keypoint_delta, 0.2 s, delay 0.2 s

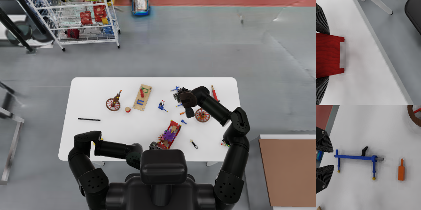R 128 1253 585, -4 86 51, -93 15 -33, 25. L 20 1309 244, 26 87 43, -86 0 52, 74. Camera 1346, -1 93 37, 100 1 0

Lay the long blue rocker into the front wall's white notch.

R498511510509499502499501503 L500500500535500479465500521
